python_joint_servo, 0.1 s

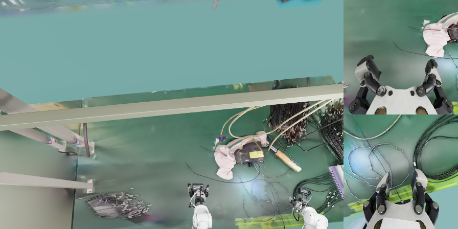R joints -116 -76 123 -135 -65 13 80, 248 -434 117, 42 -19 -89, -43 -90 -1, 57. L joints 89 -59 -82 -127 61 16 -55, 454 239 223, 80 -14 -58, -16 -99 3, 120. Camera 427 423 1628, 37 -6 -93, -17 -99 0
right.servo_j([-2.029, -1.333, 2.147, -2.355, -1.130, 0.222, 1.389])
right.gripper.move(0.057)
left.servo_j([1.554, -1.030, -1.432, -2.211, 1.072, 0.274, -0.967])
left.gripper.move(0.120)

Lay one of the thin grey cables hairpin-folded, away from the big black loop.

right.servo_j([-2.018, -1.348, 2.108, -2.351, -1.210, 0.356, 1.471])
right.gripper.move(0.042)
